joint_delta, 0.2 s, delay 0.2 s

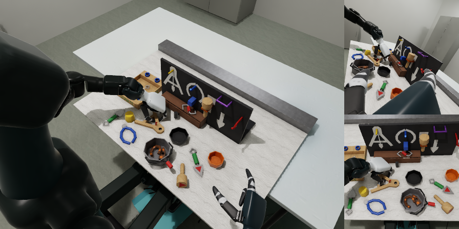R joints 1 -52 -23 -13 23 -3 27, 382 -349 257, 48 88 -5, 83 -43 36, 95, tips -2 28 199, 4 137 199, -12 80 139, -35 88 135, -57 99 133. L joints -66 36 -69 22 18 -17 -28, 504 114 22, -31 -10 -95, 79 -58 -19, 15, tips -15 89 186, -7 158 172, 5 111 123, 28 117 119, 51 127 115. Camera 28 -422 942, 47 43 -77, 67 -74 0

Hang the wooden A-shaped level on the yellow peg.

L483515508469478515470485i500500500
